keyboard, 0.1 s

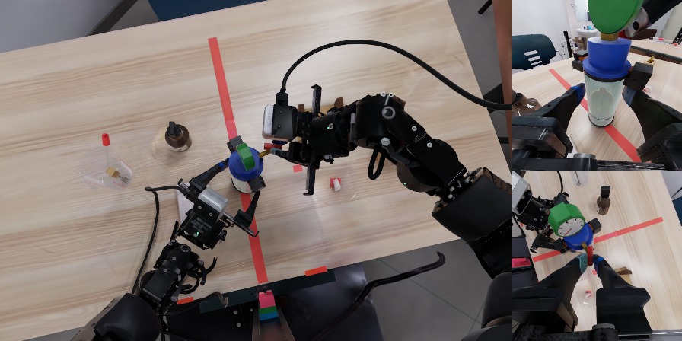R 36 615 173, -61 79 7, 10 -1 100, 8. L -16 686 147, 56 6 83, 83 0 -56, 60. Camera 779, 1 98 21, 100 -1 0

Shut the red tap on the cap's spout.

R> e4 x8 L> x41
